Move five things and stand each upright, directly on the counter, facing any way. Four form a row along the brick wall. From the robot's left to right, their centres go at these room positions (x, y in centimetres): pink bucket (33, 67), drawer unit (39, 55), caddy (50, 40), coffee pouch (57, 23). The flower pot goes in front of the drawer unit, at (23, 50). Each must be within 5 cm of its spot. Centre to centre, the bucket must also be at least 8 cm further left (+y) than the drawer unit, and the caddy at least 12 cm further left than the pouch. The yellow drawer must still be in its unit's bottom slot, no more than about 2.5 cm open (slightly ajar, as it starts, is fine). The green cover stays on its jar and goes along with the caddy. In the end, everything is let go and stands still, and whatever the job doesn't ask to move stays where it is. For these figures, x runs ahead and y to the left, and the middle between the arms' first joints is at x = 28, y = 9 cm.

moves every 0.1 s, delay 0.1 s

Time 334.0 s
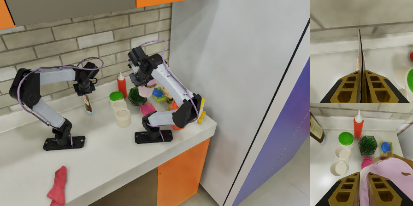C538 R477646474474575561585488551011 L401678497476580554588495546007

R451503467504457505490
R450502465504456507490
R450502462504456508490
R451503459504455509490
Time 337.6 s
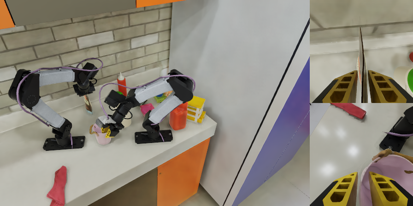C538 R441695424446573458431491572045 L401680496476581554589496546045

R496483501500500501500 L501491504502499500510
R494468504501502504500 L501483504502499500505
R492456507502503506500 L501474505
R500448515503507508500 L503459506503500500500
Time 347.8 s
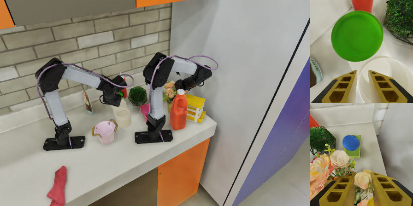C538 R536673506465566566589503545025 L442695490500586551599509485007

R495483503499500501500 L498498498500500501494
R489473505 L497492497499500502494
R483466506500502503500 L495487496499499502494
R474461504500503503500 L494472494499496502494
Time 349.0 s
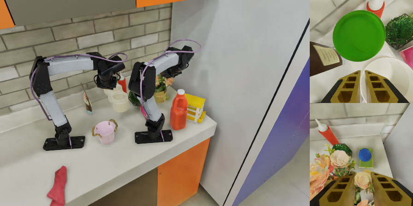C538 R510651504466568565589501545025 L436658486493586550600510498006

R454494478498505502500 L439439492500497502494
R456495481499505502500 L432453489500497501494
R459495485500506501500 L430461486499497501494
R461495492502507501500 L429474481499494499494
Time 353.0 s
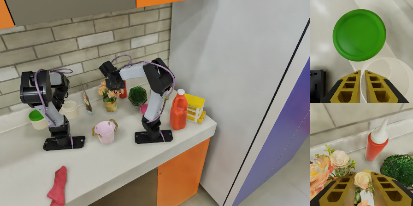C538 R442673508485567572598500520025 L357694468449586490494508600006

R501500500500500500522 L499499497498501501540
R501497499500500500514 L501495497498501500528
R500494499 L503492496
R500487499499499500500 L504483498499501498500
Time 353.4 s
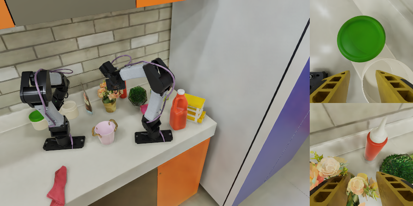C538 R443673508486568572598499519045 L356694466447584488495511599046

R500480499 L504474501500502497500
R502470499498501502500 L508465505502507496500
R505461499497503504500 L513462504502512495500
R518459499493507507500 L522466501502520493500
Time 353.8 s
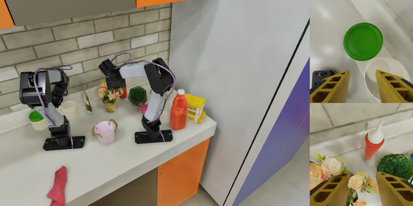C538 R444668507488569571598498519045 L357686467446584490499511599046

R530461498489511510500 L528471499501526491500
R550470495485518512500 L536479498500532489500
R560476491481522515500 L541485498500536488500
R569484487479524516500 L545489498500539487500
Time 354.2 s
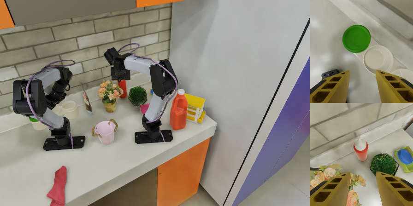C538 R458656509493574567600509501045 L365678466449586507529510595046

R571487484479526517500 L546491497500540487500
R571491481480526518500 L547493496500540486500
R568492479481525518500 L549494496500540486500
R566492479482526519500 L551495496500540486500
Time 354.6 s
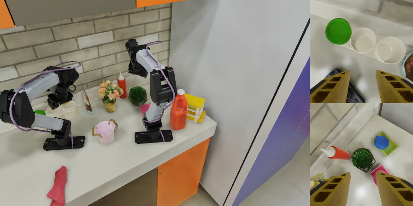C538 R486652506503584554591520463045 L378676464463589526566506575046

R563492479484525519500 L553495496501541486500
R561494479486524519500 L554496496501541486500
R560498480487523519500 L555495495501540485500
R560501481489524520500 L556496494501541485500
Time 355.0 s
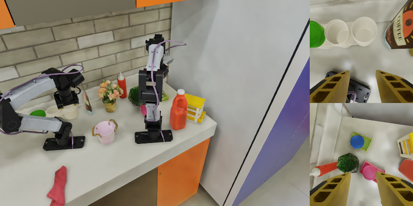C538 R512650500507591540566526429045 L392675461483591537592501540046

R561501482491525520500 L558496493501541485500
R560503481494526521500 L561496491502542485500
R559505480497527520500 L562498490502543486500
R555511477500529520500 L563499488503544486500
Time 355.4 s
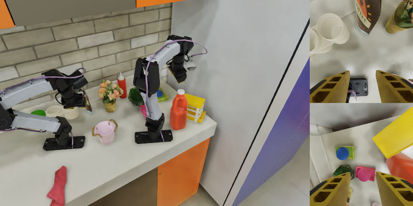C538 R534652493504596529534526410045 L404675458503592539600495504046

R552515477502530519500 L563499486503544486500
R545520477504532518500 L564499484504544486500
R542523478506534517500 L564500483504545487500
R533525480507533515500 L559501483504541488500
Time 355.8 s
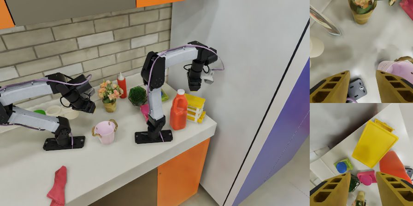C538 R553659482498596527495527404045 L417677453523591535592491462046

R526528482507531514500 L554501483504538488500
R517526487506526513500 L546500484503532489500
R513522491506522511500 L539498485502527489500
R508513498506514507500 L531495489501519489500
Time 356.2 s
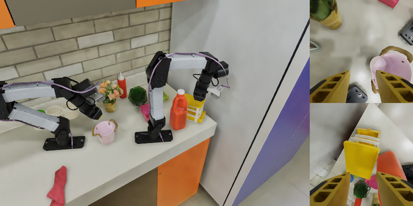C538 R561669473495595530460526412045 L427682448535589528573492432046

R504506503505508505500 L524492492500513490500
R502501506505503503500 L520490494499508490500
R501500506504502503500 L518490495499506490500
R500500505504502503500 L517490495498506490500
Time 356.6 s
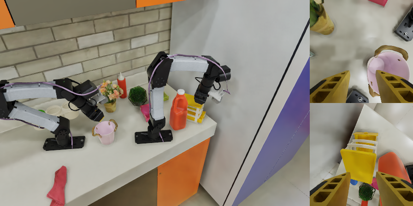C538 R563670472496595531454526415045 L429682448538589526568493427046

R500500505504501503500 L516490495498505491500
R500500504503501503500 L514491495498504492500
R500499503 L510494497499503494500
R500498502 L506495498499502496500
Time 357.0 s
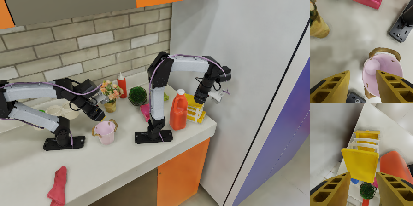C538 R563671473494594534453527416045 L432681447543587523565488425046

R500497500 L503497499
R501497500
R500497499
R500498499
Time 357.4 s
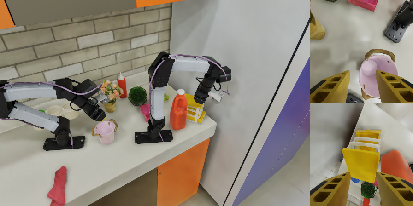C538 R563671474494594535453528416045 L433681446545586521563486424046

hold
hold
hold
hold
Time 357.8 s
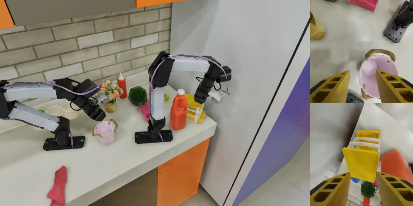C538 R563670473493594535452528416045 L433681446545586521563486424046

hold
R500500500500500499540 L501502502501499499500
R500500500500500499540 L502504502
R501501500500500499530 L502512502
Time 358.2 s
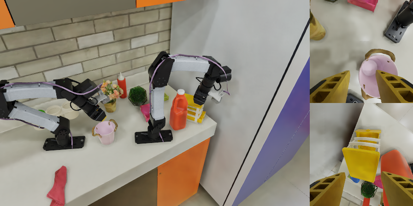C538 R563670473493594535452528416085 L434680446546586522563485424046

R501501501500500499510 L502520503
R501505502501500498506 L500527502
R502508504502500497500 L500527502
R500514506502499498500 L501524503
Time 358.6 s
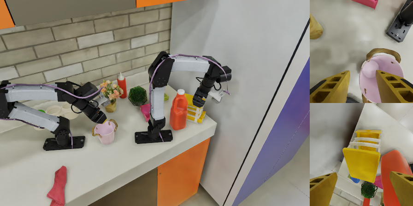C538 R563671474494594535452528417094 L433687446545587521563486424046

R498517508502499498500 L501520503
R497517509503499497500 L501515502
R495518511504499497500 L500512502501499499500
R496514513504498497500 L500509502
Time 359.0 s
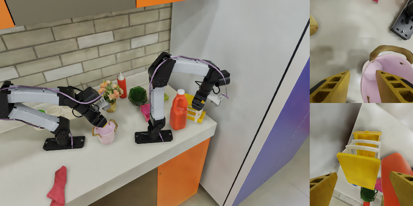C538 R562678474493593535452528417094 L433692446546586522563486424046

R498510513503499497500 L499507502
R501505515503499497500 L499506502
R502504515502499498500 L498506502
R502503514500499499500 L498506501
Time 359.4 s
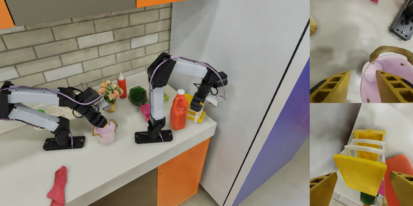C538 R562680477495593536453530417094 L434692446546586522563485424046

R501504512498500501500 L497506501
R502506509495500503500 L497505501
R503507506492500504500 L499503502
R502508503490500505500 L500501502
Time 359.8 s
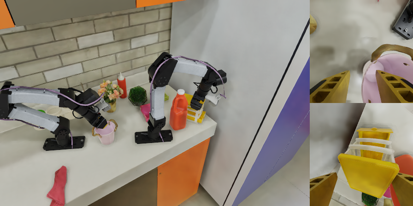C538 R563681480493594534453527416094 L433693446545586522563486424046

R499509502488500506500
R498509501487500506500
R498509500487500506500
R497511499488500506500
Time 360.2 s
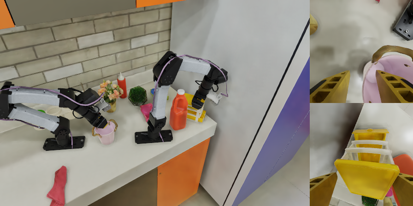C538 R564683482488596525452516414094 L433693446546586523564486424046

R497512499488500505500
R496512499490499505500
R496510499491499504500
R496507498494499503500
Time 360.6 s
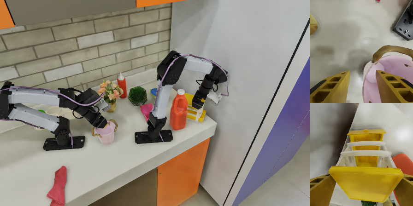C538 R564685482484597518452508413094 L433693446546586523564486424046

R497505498495499502500
R496504499497499502500
R496503499497499502500
R496503499497499502500
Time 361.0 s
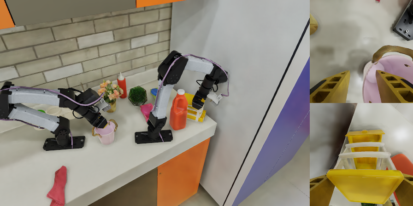C538 R564686482484597516452506413094 L433693446546586523564486424046

R496504499497499502500
R497503500
R498502499
hold
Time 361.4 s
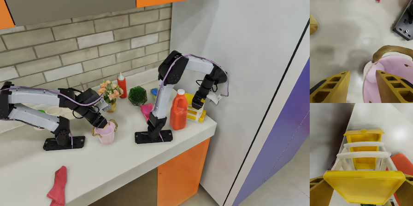C538 R563687482482597513453503412094 L433693446546586523564486424046

hold
hold
R499499500500500500476 L500500499500500500460
R499499500500501500476 L500500499500500500460
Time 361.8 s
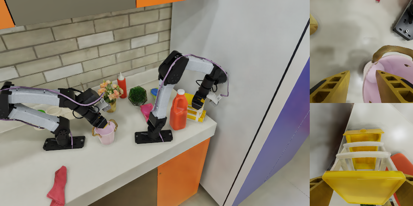C538 R563687482482597513453503412091 L433693446546586523564486424026

R498496500500501500480 L499500499500500501475
R497493501500501501480 L498500499499500501494
R494488504500499501480 L497494498499500502495
R493483507500498500490 L496490498499501502495
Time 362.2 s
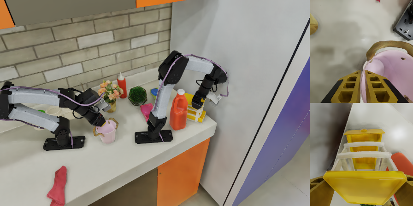C538 R562686482481597512452502412091 L433693446546586523564486424006

R489478513500493498490 L490481500498500503495
R486475517500489497490 L486472503498499503495
R480472522500482495490 L477461508498497501495
R475470523501477493490 L470455511498495500495
